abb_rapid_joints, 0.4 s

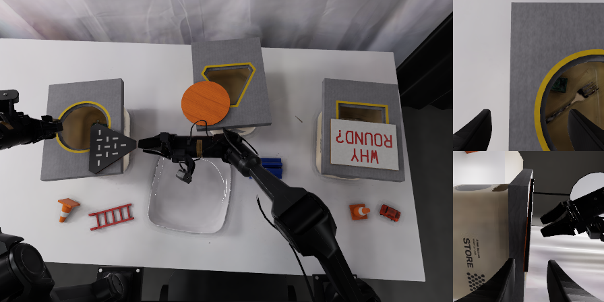R joints 33 141 -105 -69 -56 -36, 358 225 167, -1 100 -5, -1 5 100, 28. L joints 30 99 -82 -18 52 33, 394 483 203, 50 7 -87, 13 -99 0, 65. Camera 148 3 859, 29 2 -96, 4 -100 -1
T_ROB_R: MoveAbsJ [32.9,140.8,-105.3,-69.1,-55.9,-36.5], vmax, fine, tool0;
T_ROB_R: g_MoveTo 28.3;
T_ROB_L: MoveAbsJ [29.6,98.8,-82.4,-18.1,52.2,32.5], vmax, fine, tool0;
T_ROB_L: g_MoveTo 65.3;

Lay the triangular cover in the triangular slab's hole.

T_ROB_R: MoveAbsJ [35.3,144.4,-112.7,-70.6,-52.3,-32.7], vmax, fine, tool0;
T_ROB_R: g_MoveTo 28.8;
T_ROB_L: g_MoveTo 65.6;
